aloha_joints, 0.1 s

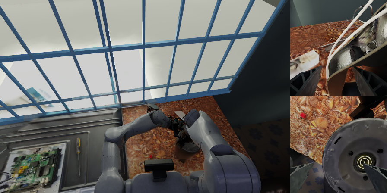R joints -83 96 87 -132 129 37 44, 246 -192 227, 0 0 -100, 57 -82 0, 78. L joints 17 -83 2 -67 -57 13 -41, 385 -258 86, -17 -85 -49, -98 20 0, 49. Camera -99 68 1090, 63 -4 -77, -6 -100 1
[0.303, -1.451, 0.030, -1.168, -0.991, 0.222, -0.707, 0.63, -1.457, 1.682, 1.524, -2.308, 2.258, 0.651, 0.769, 1.00]

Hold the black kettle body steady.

[0.303, -1.451, 0.030, -1.168, -0.991, 0.222, -0.707, 0.11, -1.457, 1.682, 1.524, -2.308, 2.258, 0.651, 0.769, 1.00]
